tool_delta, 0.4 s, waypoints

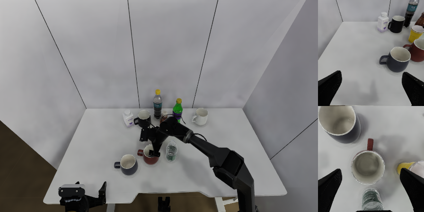R -29 706 409, -36 93 10, 6 -8 99, 99. L -258 649 200, 0 52 86, 100 0 1, 100. Camera 845, 1 71 70, 100 -1 0

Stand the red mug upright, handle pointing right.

R485498505507497496501 L500500500
